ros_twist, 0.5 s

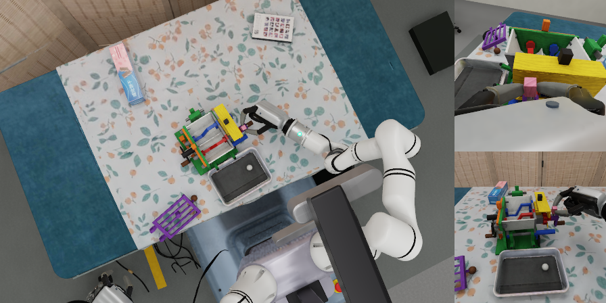R 421 -66 137, -7 94 -35, 99 12 12, 12, tips -11 78 128, -9 116 134, -17 87 81, -34 86 77, -53 91 74. L 181 478 154, 58 -18 -79, 74 52 42, 35, tips -5 66 135, -4 124 142, 7 85 85, 25 87 81, 44 93 78. Camera 255 77 1385, 10 -5 -99, -44 -90 0

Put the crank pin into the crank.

right_twist: {linear: {x: 0.000, y: 0.001, z: 0.000}, angular: {x: 0.02, y: 0.00, z: 0.01}}
right_gripper: {position: 0.022}
right_thumb: {thumb_x: 0.000, thumb_y: 0.000, thumb_z: 0.000}
right_index: {index_x: 0.000, index_y: 0.003, index_z: 0.001}
right_middle: {middle_x: 0.000, middle_y: 0.000, middle_z: 0.000}
right_ring: {ring_x: 0.000, ring_y: 0.000, ring_z: 0.000}
right_little: {little_x: 0.000, little_y: 0.000, little_z: 0.000}
left_twist: {linear: {x: 0.000, y: 0.000, z: 0.000}, angular: {x: 0.00, y: 0.00, z: 0.00}}
left_gripper: {position: 0.039}
left_thumb: {thumb_x: 0.000, thumb_y: 0.000, thumb_z: 0.000}
left_index: {index_x: 0.000, index_y: 0.000, index_z: 0.000}
left_middle: {middle_x: 0.000, middle_y: 0.000, middle_z: 0.000}
left_ring: {ring_x: 0.000, ring_y: 0.000, ring_z: 0.000}
left_little: {little_x: 0.000, little_y: 0.000, little_z: 0.000}
